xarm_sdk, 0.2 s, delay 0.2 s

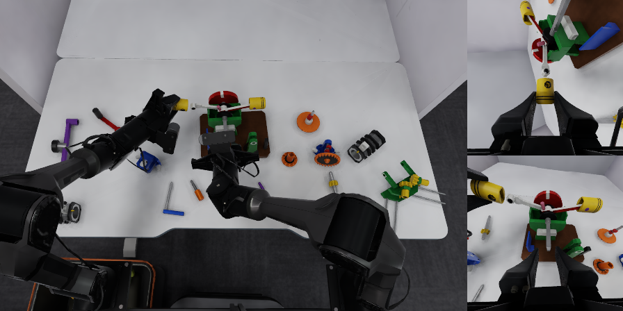R 334 17 116, 79 3 -62, 11 -99 9, 31. L 426 152 166, 79 -48 -38, -28 26 -92, 32. Camera -1 3 849, 39 -1 -92, 1 -100 2
right.set_servo_cartesian([334.3, 17.4, 115.8, 171.4, -51.5, 13.1])
right.set_gripper_position(263)
left.set_servo_cartesian([426.1, 151.7, 166.2, -112.2, 4.0, -123.2])
left.set_gripper_position(269)

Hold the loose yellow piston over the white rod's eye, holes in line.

right.set_servo_cartesian([351.2, 15.1, 114.4, 170.5, -53.1, 12.7])
right.set_gripper_position(257)
left.set_servo_cartesian([426.0, 150.8, 165.1, -112.4, 4.1, -123.3])
left.set_gripper_position(0)
